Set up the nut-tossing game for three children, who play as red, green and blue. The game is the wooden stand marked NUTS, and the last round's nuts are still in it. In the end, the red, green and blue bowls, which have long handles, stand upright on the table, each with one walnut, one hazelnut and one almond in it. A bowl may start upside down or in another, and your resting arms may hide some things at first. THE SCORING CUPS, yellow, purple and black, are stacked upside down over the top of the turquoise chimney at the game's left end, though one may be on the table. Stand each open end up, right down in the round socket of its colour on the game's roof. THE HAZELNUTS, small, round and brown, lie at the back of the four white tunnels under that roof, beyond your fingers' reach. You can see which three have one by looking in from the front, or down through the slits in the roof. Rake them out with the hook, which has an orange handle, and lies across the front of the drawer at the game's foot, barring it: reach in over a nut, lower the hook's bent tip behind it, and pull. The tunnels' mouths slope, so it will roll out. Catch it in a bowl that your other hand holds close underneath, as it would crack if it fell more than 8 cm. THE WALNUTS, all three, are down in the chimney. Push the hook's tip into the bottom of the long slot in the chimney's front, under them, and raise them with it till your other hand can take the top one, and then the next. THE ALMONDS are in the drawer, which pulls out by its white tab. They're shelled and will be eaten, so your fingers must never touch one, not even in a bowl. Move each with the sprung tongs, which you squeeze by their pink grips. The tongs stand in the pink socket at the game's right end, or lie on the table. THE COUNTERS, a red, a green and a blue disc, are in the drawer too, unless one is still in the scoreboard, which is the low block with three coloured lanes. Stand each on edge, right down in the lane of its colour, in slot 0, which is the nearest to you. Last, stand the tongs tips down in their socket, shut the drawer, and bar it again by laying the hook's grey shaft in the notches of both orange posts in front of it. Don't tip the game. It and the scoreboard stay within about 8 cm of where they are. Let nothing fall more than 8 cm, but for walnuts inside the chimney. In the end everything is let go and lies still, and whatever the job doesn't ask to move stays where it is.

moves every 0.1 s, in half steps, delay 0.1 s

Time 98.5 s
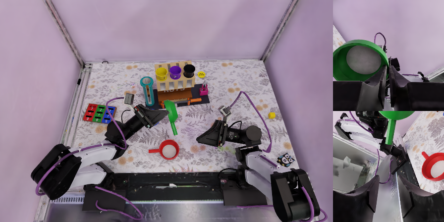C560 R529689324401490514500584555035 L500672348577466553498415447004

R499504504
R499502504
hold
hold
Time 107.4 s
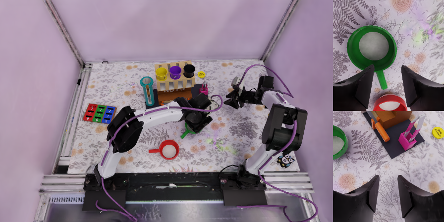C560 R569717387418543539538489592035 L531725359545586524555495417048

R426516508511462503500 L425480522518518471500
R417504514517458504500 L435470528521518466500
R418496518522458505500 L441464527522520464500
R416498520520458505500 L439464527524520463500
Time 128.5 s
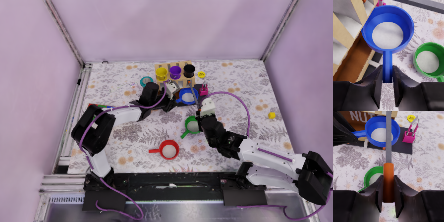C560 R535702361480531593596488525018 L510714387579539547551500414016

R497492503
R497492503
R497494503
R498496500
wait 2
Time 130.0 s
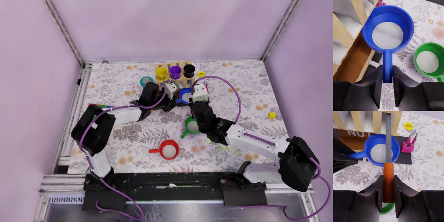C560 R529697375488533594598487517018 L510714387579539547551500414016

R484496545499508496490
R488506536497506497490
R493510529497506495490
R498520517497504495490
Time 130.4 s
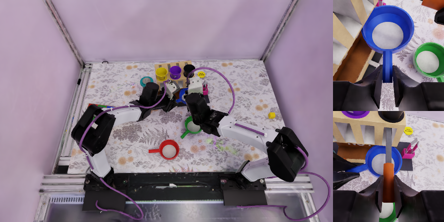C560 R526697382491534594598486514018 L510714387579539547551500414016

R499528506494502493490
R504526501496502493490
R504516499
R508510490499500496490
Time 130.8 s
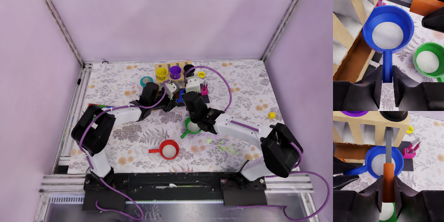C560 R526699383493536593598484514018 L510714387579539547551500414016

R510508483
R514510472500498498490
R520510464500496498490
R526512455
R524512449500494498490
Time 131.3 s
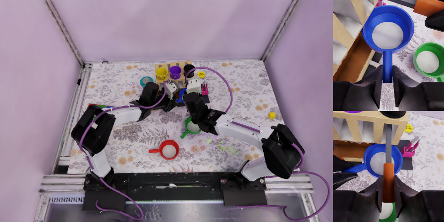C560 R528699381492536593598484514018 L510714387579539547551500414016

R520516446500492498490
R521522443499492496490
R521526443499492496490
R522526445499492496490
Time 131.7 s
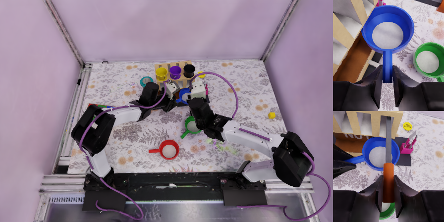C560 R530699375489534593597486517018 L510714387579539547551500414016

R522526447500492498490
R523524449500492498490
R523526449500492498490
R522528447500492498490
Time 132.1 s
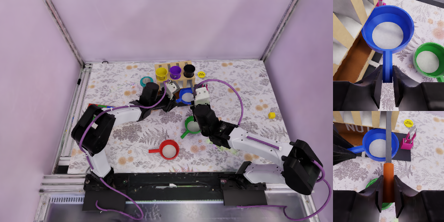C560 R532699369485533593597487520018 L510714387579539547551500414016

R524532447500490498490
R523532449500490498490
R522532455500492498490
R517530461500492498490
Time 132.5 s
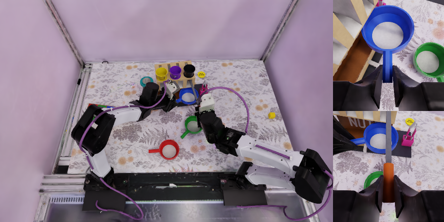C560 R535699363481530593597489523018 L510714387579539547551500414016

R514530466500494498490
R515530468500494498490
R513526470500494498490
R516526471500494500490
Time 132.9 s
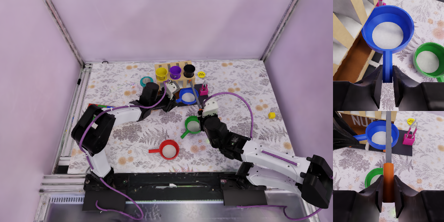C560 R536699360478528593596491526018 L510714387579539547551500414016

R516526471
R513530476
R508532482497496495490
R505536486496496493490
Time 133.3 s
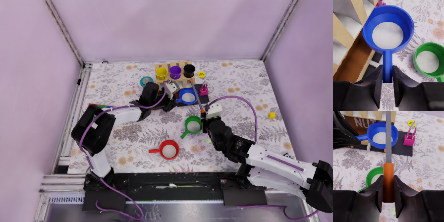C560 R537698358476525594596493527018 L510714387579539547551500414016

R505538486496498493490
R505534486496498493490
R503530489497498495490
R506524490
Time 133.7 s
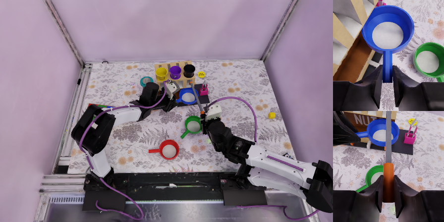C560 R537701356475527593596492528018 L510714387579539547551500414016

R505512497
hold
hold
hold
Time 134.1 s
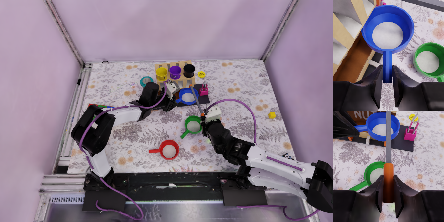C560 R538703356475528593595491528018 L510714387579539547551500414016

R498494507
R495490512500502500490
R492486516500504498490
R489480521
R488472526502506501490
R488462528503506503490
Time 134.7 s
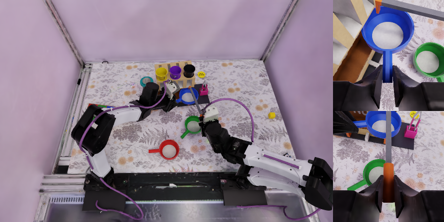C560 R537705356476531592595488529018 L510714387579539547551500414016

R490464525503506503490
R491464529503508503490
R491468529503508503490
R492470527503506503490
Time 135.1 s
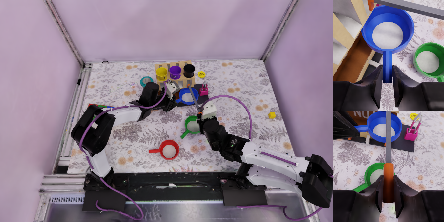C560 R535703358477532592595488528018 L510714387579539547551500414016

R495472522503506503490
R498470517505504505490
R496470516505504505490
R498472515505504505490
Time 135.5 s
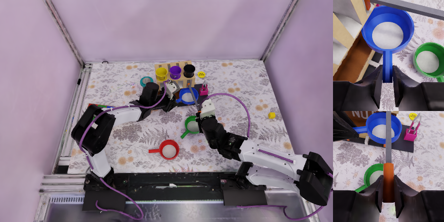C560 R535703359478532592595487527018 L510714387579539547551500414016

R498472515505504505490
R497474513503504505490
R498482511
R499492504
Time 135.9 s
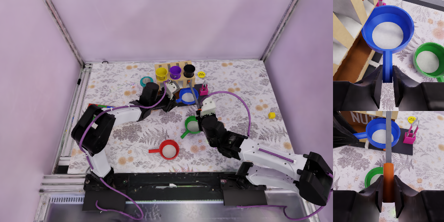C560 R534700361479530593596489525018 L510714387579539547551500414016

hold
R501504498
R501504498
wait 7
R496500516499502496490
R487496532497506495490
R480490546497508495490
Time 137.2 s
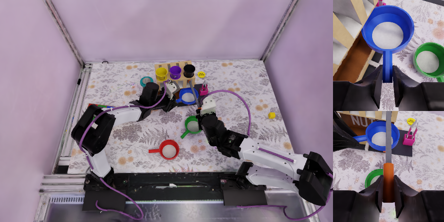C560 R534700363481531593596488524018 L510714387579539547551500414016

R478482553497510497490
R478480553500510498490
R480484552500508498490
R480488552500508498490
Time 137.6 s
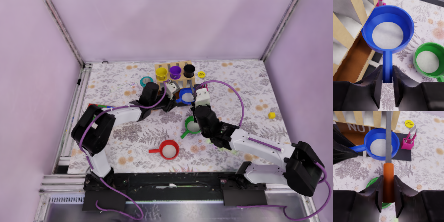C560 R531698371486533593597486519018 L510714387579539547551500414016

R482490554500508498490
R480488552500508500490
R481488550500508500490
R483494541
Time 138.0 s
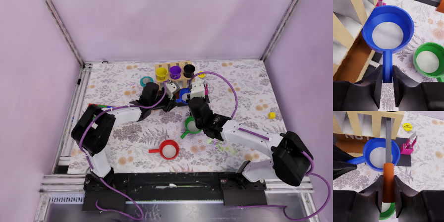C560 R528698379491535593598485515018 L510714387579539547551500414016

R489502531500504498490
R495516520497502495490
R495522512497502495490
R496514509
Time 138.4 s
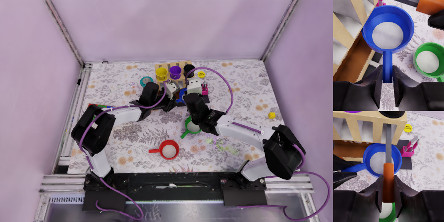C560 R527700382493537593598483514018 L510714387579539547551500414016

R498504507
R500498498
R502500489500498500490
R507500480500496500490
R514502472
R519504460502494500490
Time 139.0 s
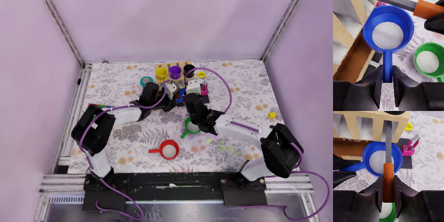C560 R527700382493537593598483514018 L510714387579539547551500414016

R519510452500492500490
R516514449500492500490
R515512451500490500490
R515514451500490500490
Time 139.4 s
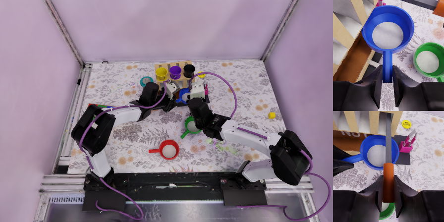C560 R530700376490536593597484516018 L510714387579539547551500414016

R517516451500490500490
R515518451500490500490
R515522453500490500490
R515524453500490500490
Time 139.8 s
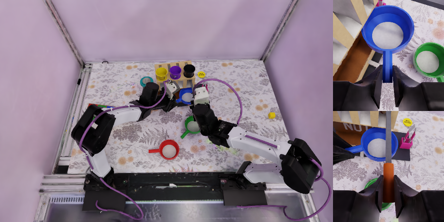C560 R532700370487534593597485519018 L510714387579539547551500414016

R517524453500490500490
R517522453502490501490
R516522455502490501490
R515522459500490502490
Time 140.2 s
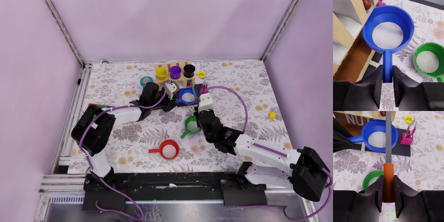C560 R535701363482532593596487523018 L510714387579539547551500414016

R512518466502492501490
R510516473502494501490
R508518473502492501490
R508516475502494501490
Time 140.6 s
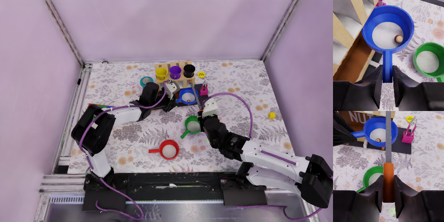C560 R537701359479530593596489525018 L510714387579539547551500414016

R508514475502494501490
R506512476503494503490
R506514482
R505520488
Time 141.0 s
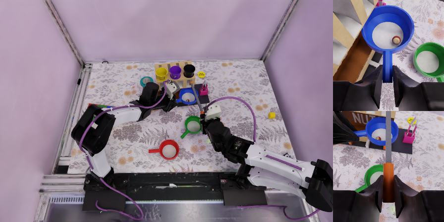C560 R538700357476526593596492527018 L510714387579539547551500414016

R502520491
R500524492497498495490
R501522494497498495490
R500524492497496495490
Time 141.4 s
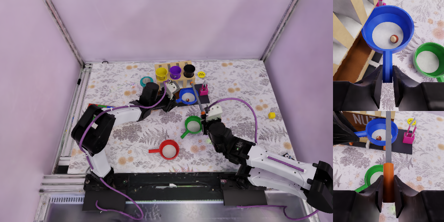C560 R538700357476526594596492527018 L510714387579539547551500414016

R501520494497498497490
R501516496
R498504499
hold
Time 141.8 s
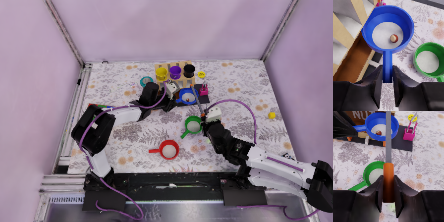C560 R538703356476528593596490528018 L510714387579539547551500414016

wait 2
R520504497501498498490 L488500478501498498490
R544508493505496495490 L477500456503496497490
R556508493507498496490 L458506438503492497490
R559502496508500498490 L449498436505488497490
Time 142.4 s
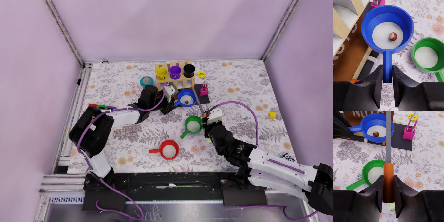C560 R541704355475527593595490528018 L507716383578540547552500414016

R545502497506500499490 L452494448505486495490
R526506498 L448498455505486497490
R514514497498498492490 L441506459501488498490
R503514497496496493490 L432514459500488500490
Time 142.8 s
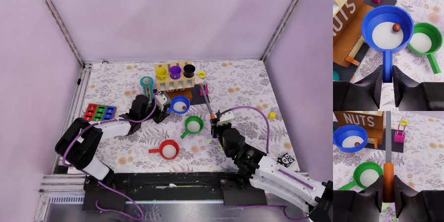C560 R548702354476521595596492526018 L497716372576539552556500417016

R504510499496498493490 L444512475500490500490
R504508499497498495490 L441512477500490500490
R504508499497498495490 L437516476498490500490
R502506501 L420524468498490500490
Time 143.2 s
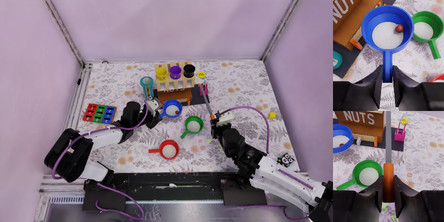C560 R548703354476522594596491527018 L487718368573539556561500421016

L442518475
L443520477497498503490
L441524477497500503490
L423532473495498503490
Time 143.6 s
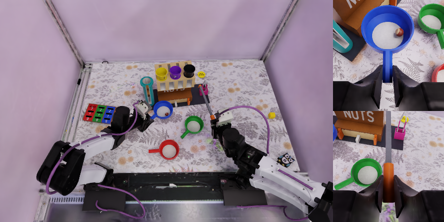C560 R548704354476523594596490527018 L476718366569537562566501425016

L416534475495496503490
L419532479495496503490
L422530482495498503490
L421526490497498503490
